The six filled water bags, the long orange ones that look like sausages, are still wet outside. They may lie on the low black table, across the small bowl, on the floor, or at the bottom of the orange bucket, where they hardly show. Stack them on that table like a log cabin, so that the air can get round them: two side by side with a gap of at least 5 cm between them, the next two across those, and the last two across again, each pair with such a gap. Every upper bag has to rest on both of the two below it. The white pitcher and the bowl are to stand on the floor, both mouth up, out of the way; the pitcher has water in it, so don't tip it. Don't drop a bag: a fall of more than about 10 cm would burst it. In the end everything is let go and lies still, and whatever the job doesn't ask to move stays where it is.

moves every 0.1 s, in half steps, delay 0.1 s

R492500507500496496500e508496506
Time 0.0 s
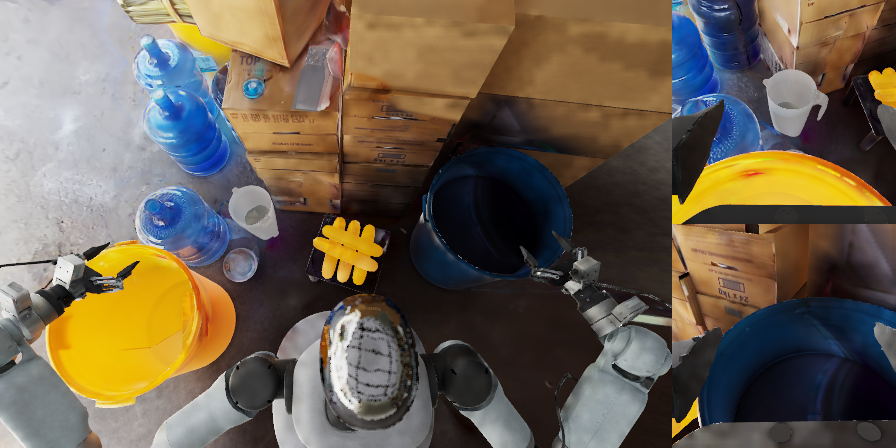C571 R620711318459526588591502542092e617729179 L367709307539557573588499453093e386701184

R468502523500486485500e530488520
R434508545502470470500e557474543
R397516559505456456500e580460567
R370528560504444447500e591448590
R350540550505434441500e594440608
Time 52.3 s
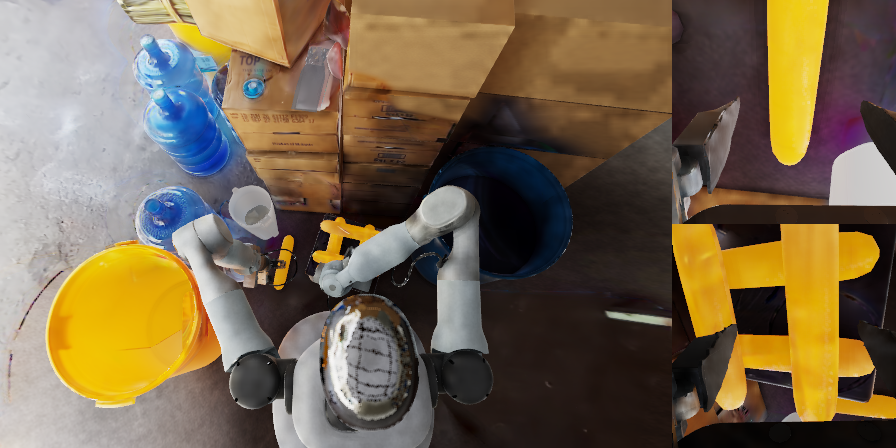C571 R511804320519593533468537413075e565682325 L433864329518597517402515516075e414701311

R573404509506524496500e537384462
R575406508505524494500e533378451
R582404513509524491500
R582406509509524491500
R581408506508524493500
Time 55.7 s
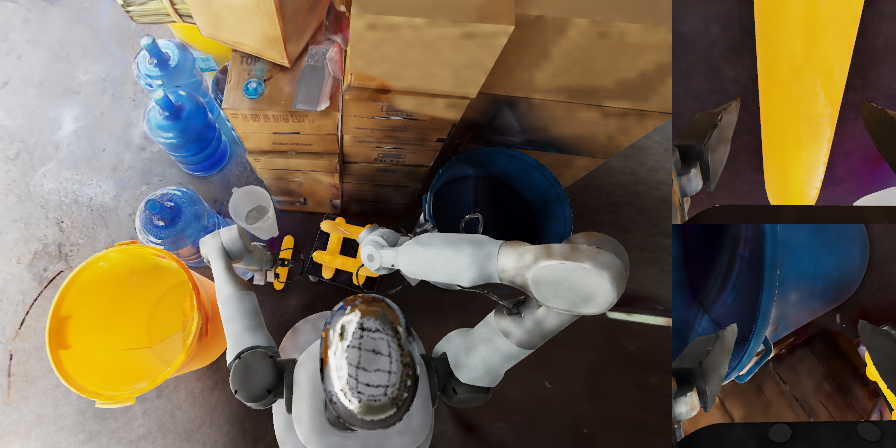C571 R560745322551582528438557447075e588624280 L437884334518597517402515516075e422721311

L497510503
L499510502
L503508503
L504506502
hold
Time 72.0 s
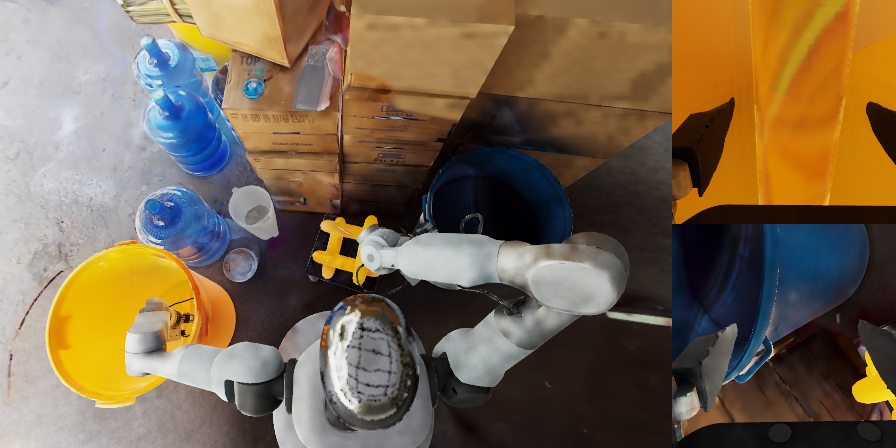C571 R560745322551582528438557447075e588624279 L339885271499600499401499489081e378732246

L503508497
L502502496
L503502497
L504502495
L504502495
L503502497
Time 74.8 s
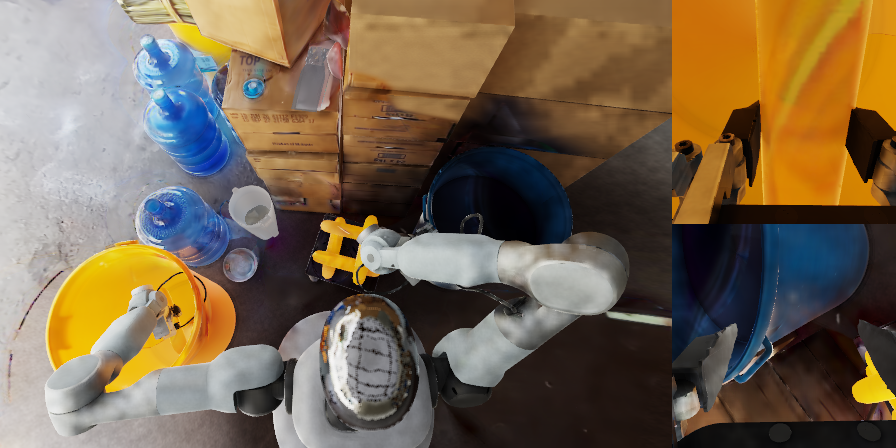C571 R560745322551582528438557447075e588624279 L345832271480598493414479454044e371687224

L521378531506478511490
L523378532506478511490
L521380536508482510490
L520380533509484509490
L516378532510484507490e525448470
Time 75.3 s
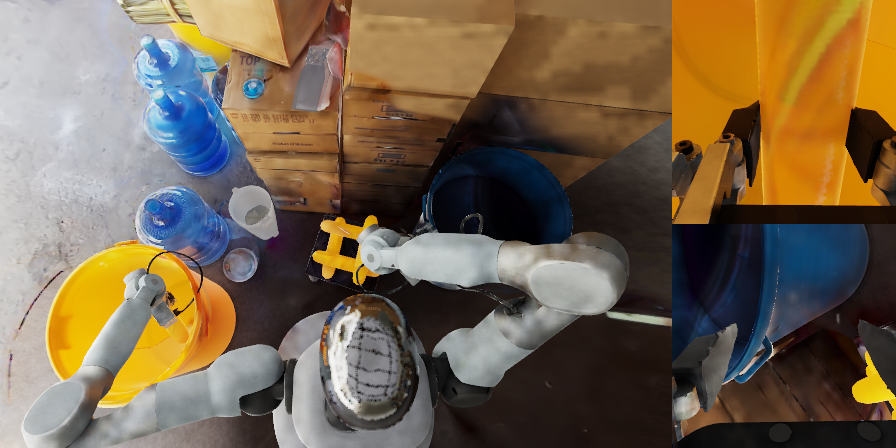C571 R560745322551582528438557447075e588624279 L350803277472596491428473437044e375675213

L516378532510486507490e526448472
L515378531510488507490
L517380534514490504490
L519380541516494503490
L518382543516496503490
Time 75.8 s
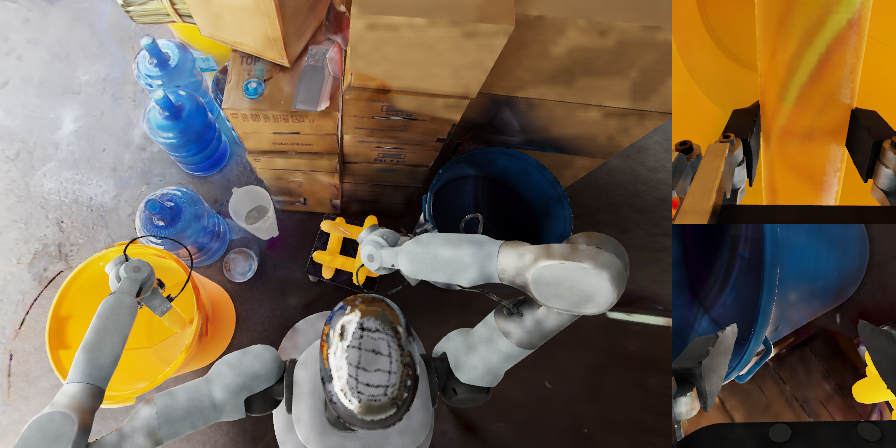C571 R560745322551582528438557447075e588624279 L356774284470595496437477426044e381665206

L522384547518498499490e531454479
L526384549521500498490e536448479
L538392548521502497490
L552402550522504495490
L566410552524506491490
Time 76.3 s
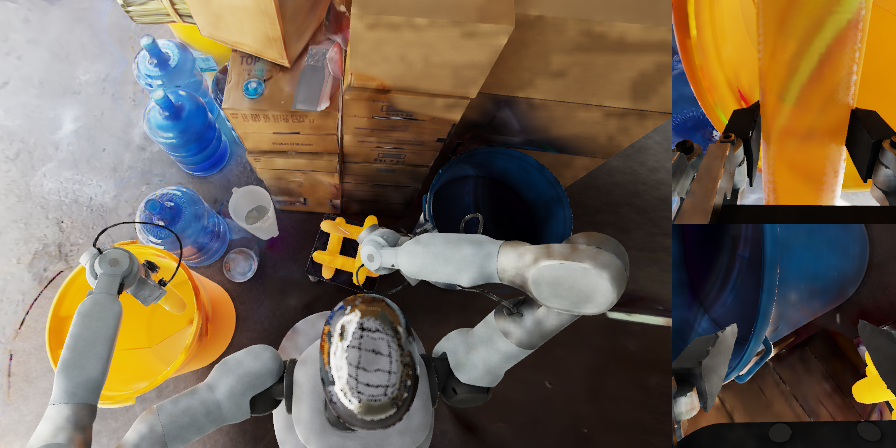C571 R560745322551582528438557447075e588624279 L365748296474596511437492423044e388656200

L573414553525508489490e526480477
L569426547523510488490e522486479
L561436541520508489490
L533462524512504492490
L509482509507502499490
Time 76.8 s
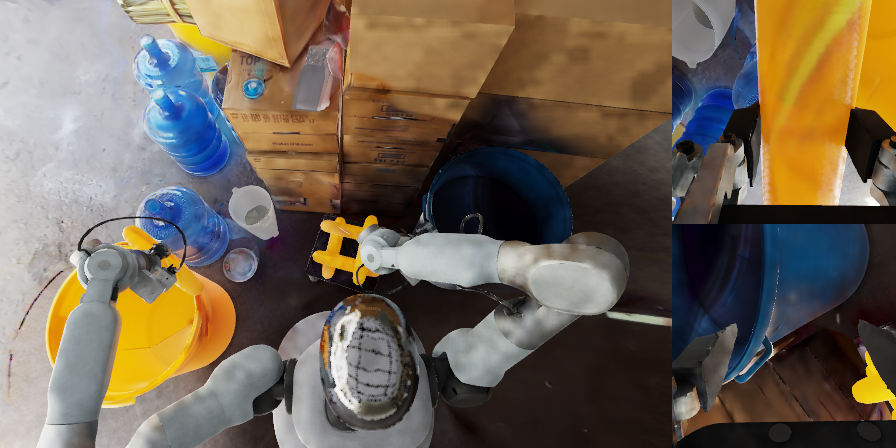C571 R560745322551582528438557447075e588624279 L382731306486595529433512427044e392654195

L497492501
L497492501
L497492503
L497492503
L497494503
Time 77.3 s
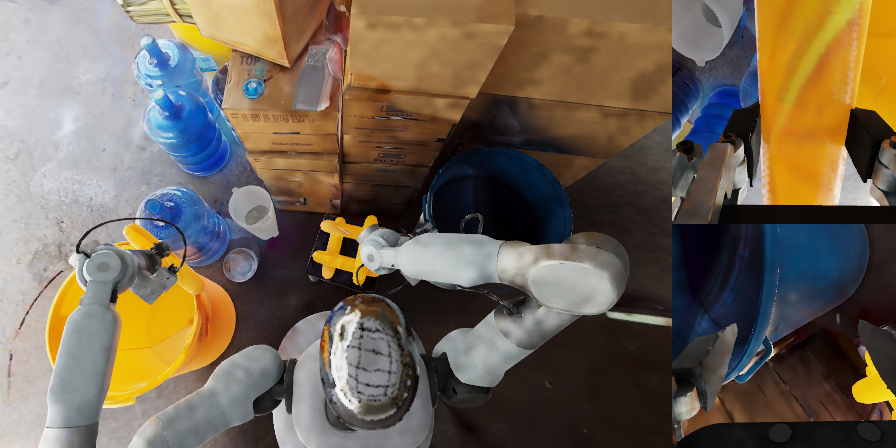C571 R560745322551582528438557447075e588624279 L382730307486594531432514427044e392655194

L497496501
hold
hold
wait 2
L501504503e496502505
L504514506500500496490e488512508
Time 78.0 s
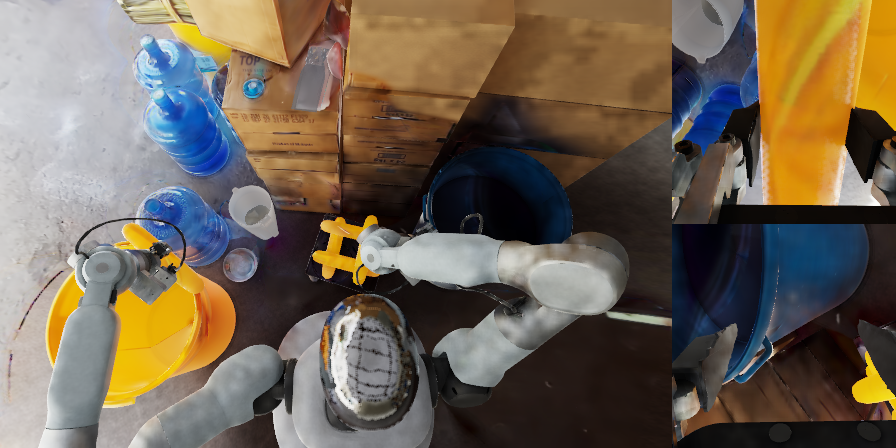C571 R560745322551582528438557447075e588624279 L382729307486594531432514428044e392655194

L511532514500500489490e474530514
L519552522499502482490e460548519
L529566528499504478490e452562529
L541578536501506474490e449574536
L557588543500508471490e445586548
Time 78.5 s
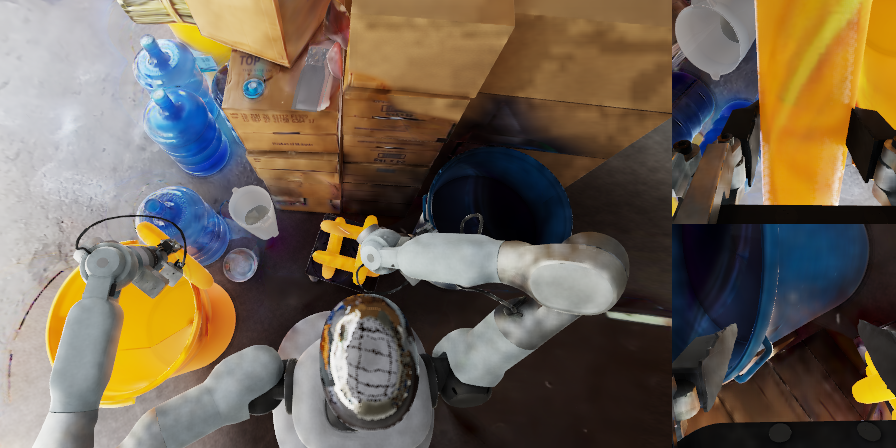C571 R560745322551582528438557447075e588624279 L386740312498595532433523429045e384665200

L577596553498512471490e444594565
L597600557495516472490e447598583
L617602562493520473490e455600598
L638600563492524474490e465598616
L653596559490528478490e479592629
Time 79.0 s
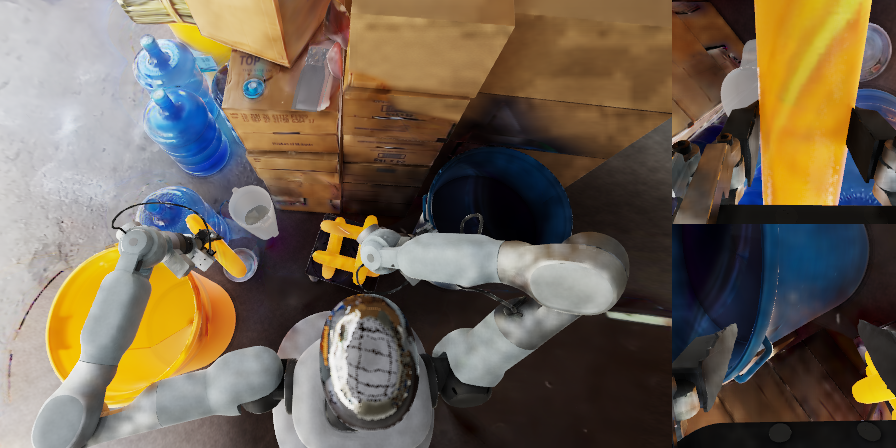C571 R560745322551582528438557447075e588624279 L409765326525593526431536437045e372689219

L668588552490534482490e493580642
L675580544491538487490e508568653
L678572533492540494490e523554658
L674564522493542501490e539536661
L664556511495544506490e555520659
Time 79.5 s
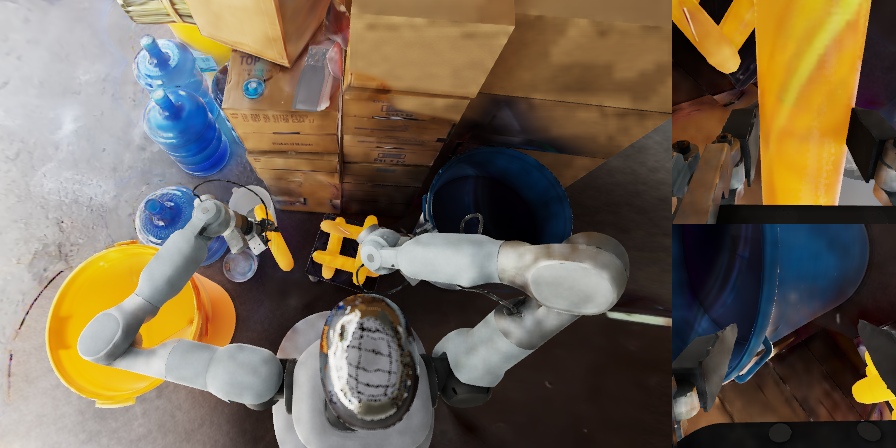C571 R560745322551582528438557447075e588624279 L450786337539592508418539457045e373706255

L648552503497544512490e568504651
L626548498499544517490e578490643
L608544494502542521490e586476631
L586540495504538524490e590468616
L567536497505536527490e591462599
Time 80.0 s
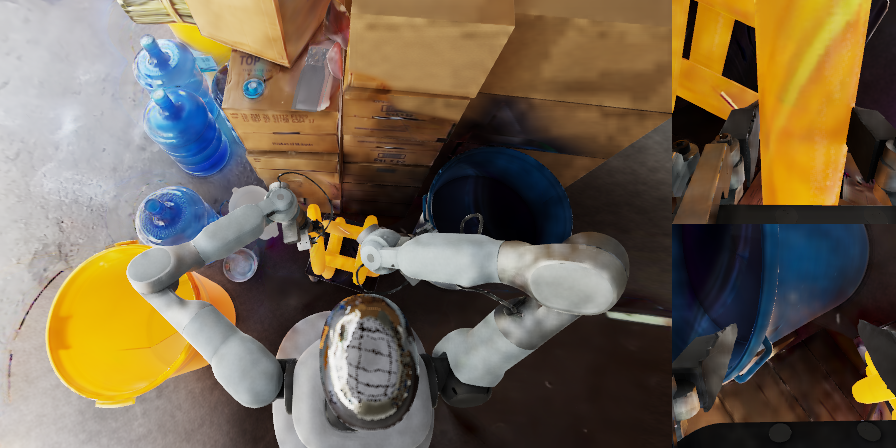C571 R560745322551582528438557447075e588624279 L482799338527596495404526491046e391705290

L548530500508534526490e590460583
L532524506509528524490e580460565
L521518507508524521490e572464550
L514514508507520519490e560470538
L508510506505514513490e546476525
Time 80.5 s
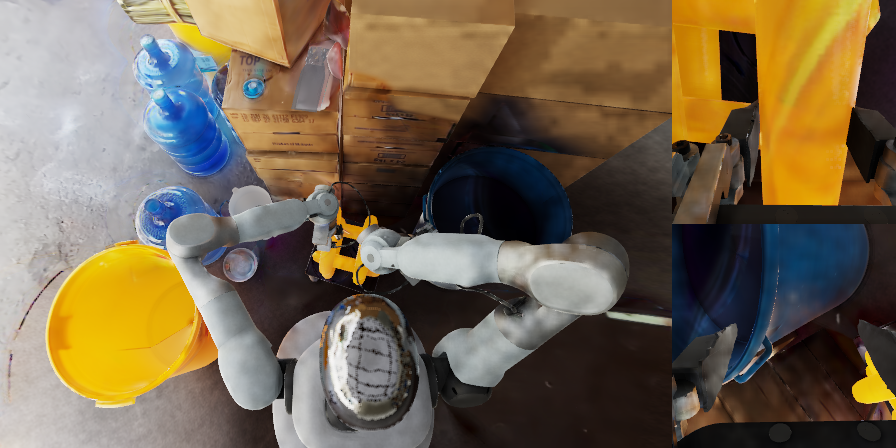C571 R560745322551582528438557447076e588624279 L492805340505600498402506517046e411697309

L504506502503508508490e526486514
Le511494505
hold
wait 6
L501516498
L503532499
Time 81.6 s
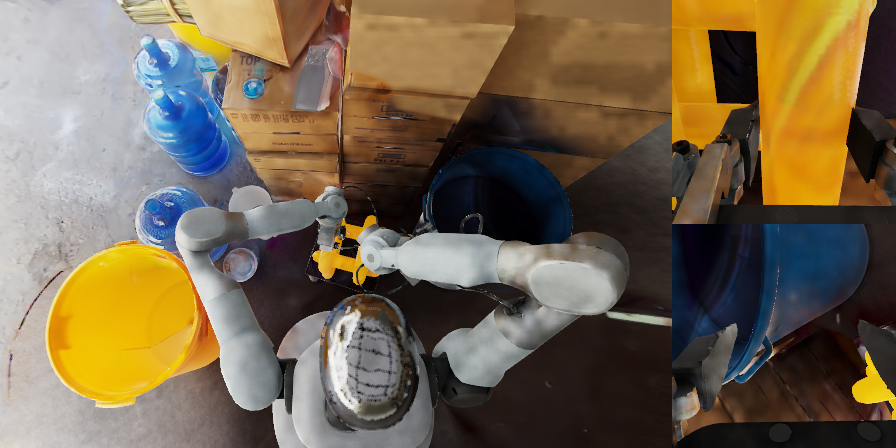C571 R560745322551582528438557447076e588624279 L493807341500600500402500522046e416694312

L501538498
L501530498
L500522500
L500520500e513500506
L500518500499500502490e513498506
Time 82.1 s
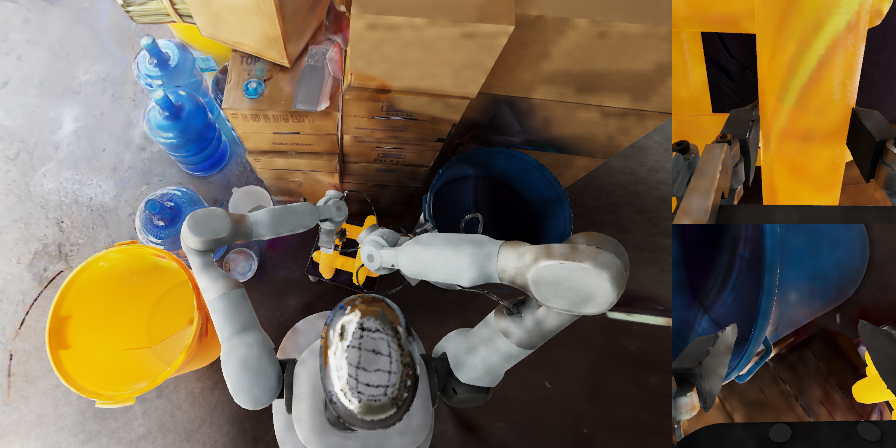C571 R560745322551582528438557447076e588624279 L493813340500600499402500522046e418698312

L499512502
L501510503
L500514500
L500514500
L500510500
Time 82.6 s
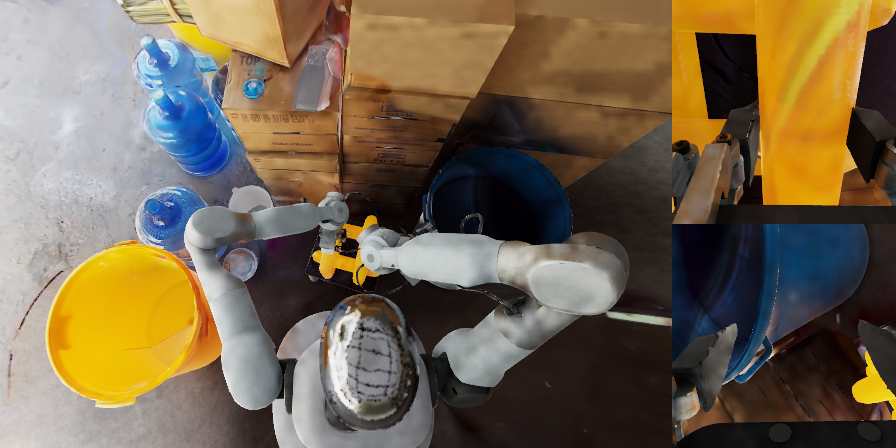C571 R560745322551582528438557447076e588624279 L493816340499600500403499522046e419698313

L500506500
Le505492502
Le505492502
hold
hold
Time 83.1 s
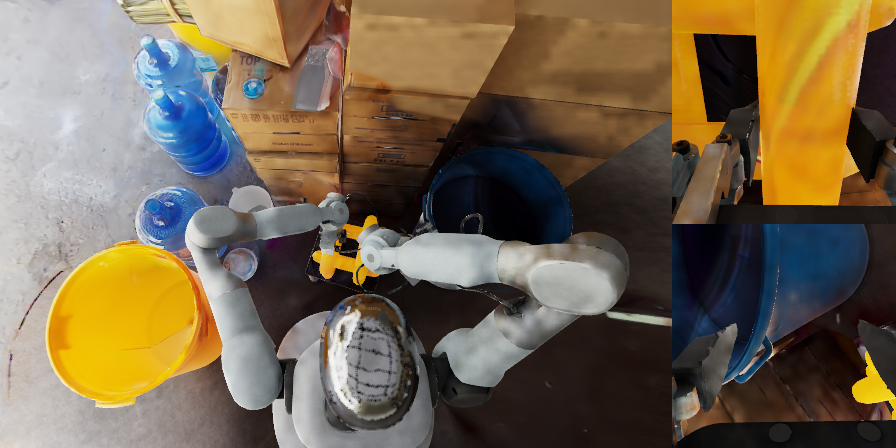C571 R560745322551582528438557447076e588624279 L493817340499600500403499522046e420698314

hold
L500496500500500500531
L499490502500500500531
L498478504500500500528
L497472501500500500512
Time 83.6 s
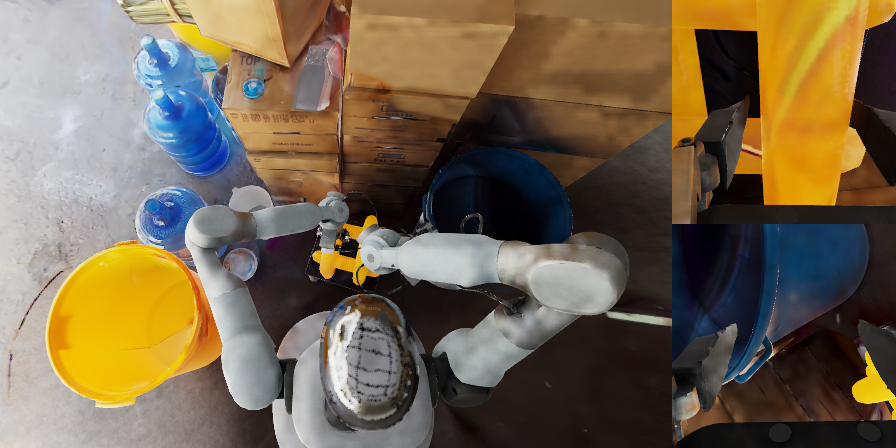C571 R560745322551582528438557447076e588624279 L493816341499600500402500522068e420696314

L497468503
L497468501
L481442498501500503500e487450490
L468416494503498503500e474432479
L439412494504496506500
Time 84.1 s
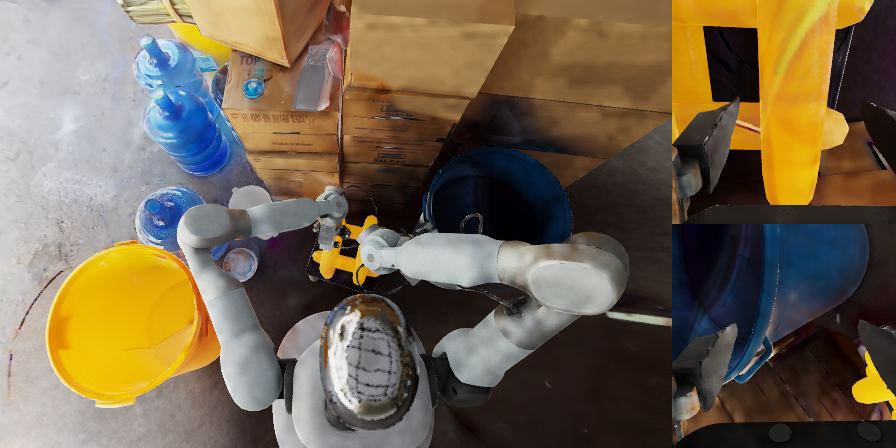C571 R560745322551582528438557447076e588624279 L491804342499600500402499521075e417689311

L418428487500496509500
L406434484500494509500
L408432485502494510500
L411432484502494510500
L413434483502494510500
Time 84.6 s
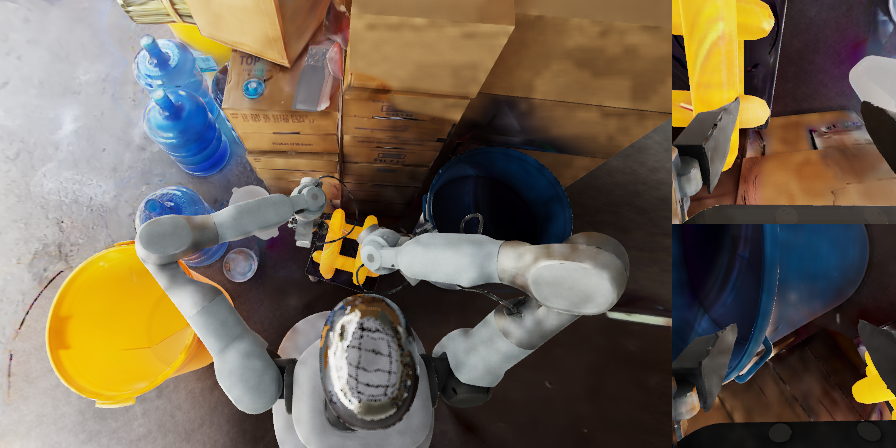C571 R560745322551582528438557447076e588624279 L471785340491600502402491516075e404675300

L419440485503494508500e462444439
L428448485504494506500e472442441
L458470490
L486494492
L499504493
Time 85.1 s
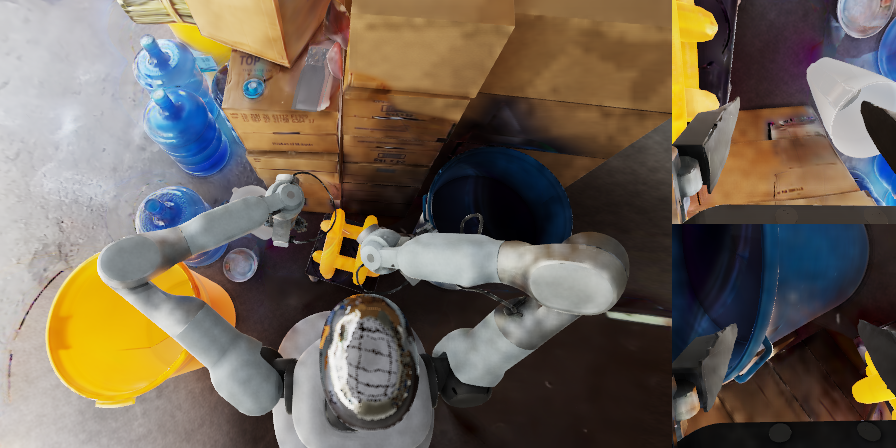C571 R560745322551582528438557447076e588624279 L455772338486599505402486510075e396665288

L498504495
L500502496
L500502496
hold
hold
hold
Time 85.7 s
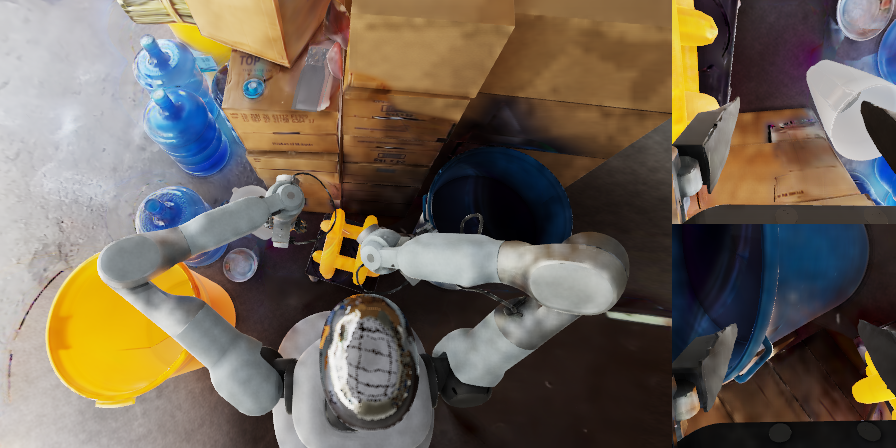C571 R560745322551582528438557447076e588624279 L455773337486599504402485511075e396665288

hold
hold
hold
hold
hold
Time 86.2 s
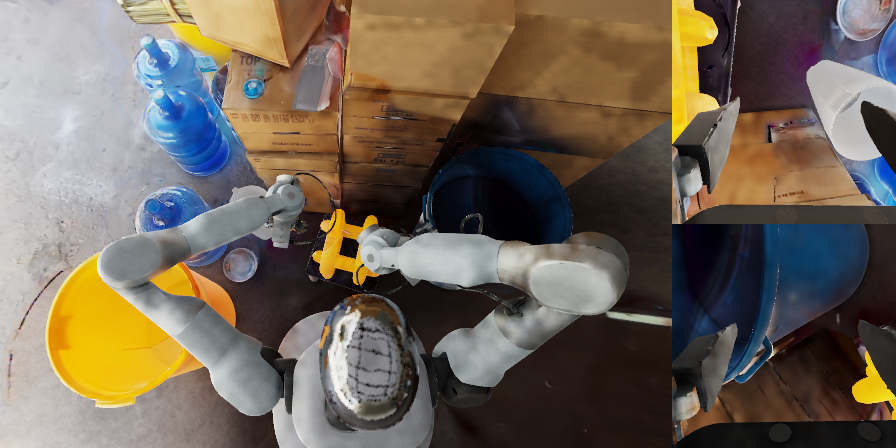C571 R560745322551582528438557447076e588624279 L455773337486599504402485511075e396665288

hold
hold
hold
hold
hold
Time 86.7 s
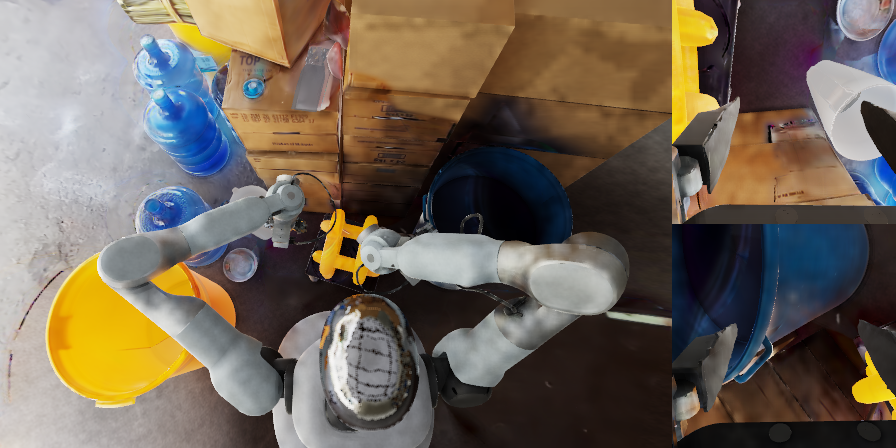C571 R560745322551582528438557447076e588624279 L455773337486599504402485511075e396665288

done
